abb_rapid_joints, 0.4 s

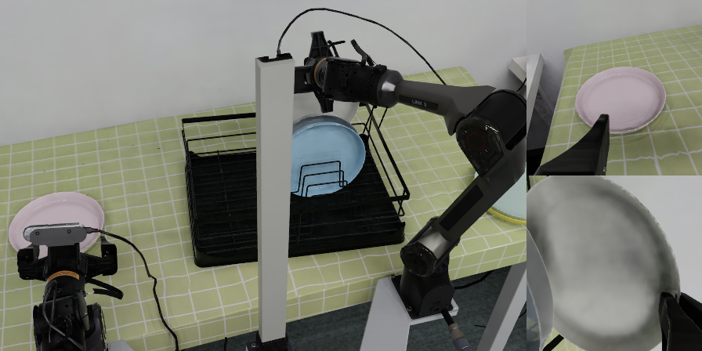R joints 33 73 -55 -64 40 -16, 364 -208 269, 87 -14 -47, 48 2 88, 4. L joints 0 -1 2 -5 24 13, 171 286 127, 93 -4 -36, -9 -99 -13, 100. Camera -600 168 957, 70 -20 -68, -27 -96 0
T_ROB_R: MoveAbsJ [33.3,73.2,-54.6,-64.0,39.6,-15.7], vmax, fine, tool0;
T_ROB_R: g_MoveTo 4.0;
T_ROB_L: MoveAbsJ [-0.1,-1.1,1.9,-5.1,24.0,12.7], vmax, fine, tool0;
T_ROB_L: g_MoveTo 100.4;

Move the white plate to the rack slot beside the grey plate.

T_ROB_R: MoveAbsJ [34.1,72.6,-51.5,-67.9,38.6,-9.6], vmax, fine, tool0;
T_ROB_R: g_MoveTo 0.9;
